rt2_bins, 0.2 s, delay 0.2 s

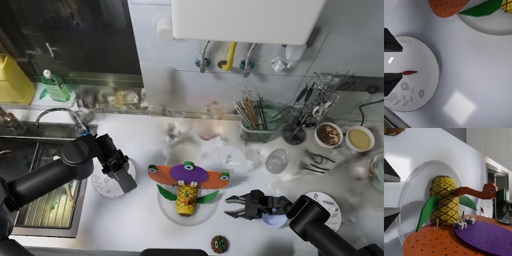R 339 -178 48, 5 86 -51, 100 -7 -1, 34. L 422 228 143, 4 2 -100, -60 80 -1, 29. Camera 52 -26 1252, 45 0 -89, 5 -100 2

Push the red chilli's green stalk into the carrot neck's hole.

0 128 128 128 128 128 128 170 129 134 115 127 130 133 187
